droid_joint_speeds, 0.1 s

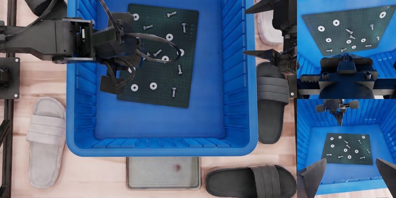R joints -18 52 64 -54 -10 -9, 52 -201 291, 6 74 -67, 100 -8 1, 80. L joints 4 96 72 -37 -3 16, 36 49 140, 8 -48 -88, 97 -15 17, 0. Camera -118 -7 861, 6 2 -100, 0 -100 -2

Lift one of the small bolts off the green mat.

[0.00, 0.00, 0.00, 0.00, 0.00, 0.00, 0.00, 0.09, 0.54, 0.71, -0.47, 0.07, -0.48, 1.00]
